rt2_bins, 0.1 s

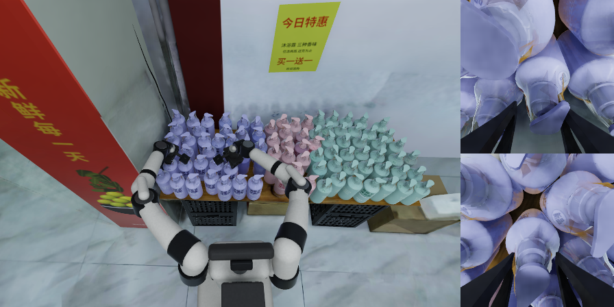R 515 15 191, -7 16 -99, 88 48 2, 48. L 545 344 201, 10 20 -97, -92 38 -1, 48. Camera -126 30 1308, 53 -1 -85, -2 -100 0

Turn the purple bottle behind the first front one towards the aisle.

0 128 127 133 127 129 128 116 127 128 128 129 126 120 117
